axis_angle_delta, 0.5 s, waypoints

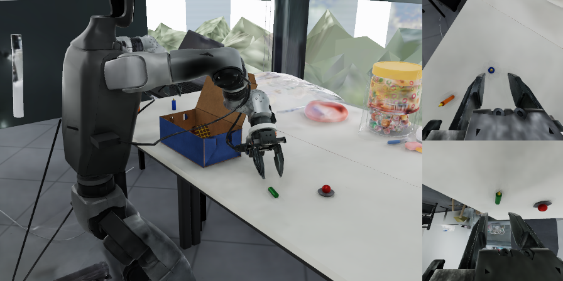R 254 -300 47, -23 -63 -74, 95 -32 -2, 36. L 374 350 65, 44 26 -86, 52 -86 0, 39. Camera -351 -951 479, 52 77 -37, 83 -56 -1

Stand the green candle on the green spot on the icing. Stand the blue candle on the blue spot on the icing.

right position: 0.1 -0.2 -3.2; rotation: -0.91 -0.40 0.15 0.4; gripper: 3.5
left position: 0.5 1.4 -3.7; rotation: 0.96 0.27 -0.02 0.7; gripper: 3.8
